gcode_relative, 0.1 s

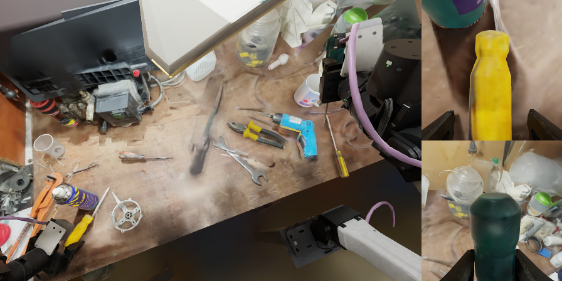R 319 -363 370, 88 -35 -33, -27 -93 26, 30. L 225 378 18, 35 -35 -87, -71 -70 -1, 58. Camera 97 -9 700, 39 -14 -91, -34 -94 0

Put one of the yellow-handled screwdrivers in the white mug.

T1 G91 G1 X0.0 Y0.0 Z0.0 A0.0 B0.0 C0.0 S0.0
T2 G91 G1 X0.0 Y0.0 Z0.0 A0.0 B0.0 C0.0 S53.6
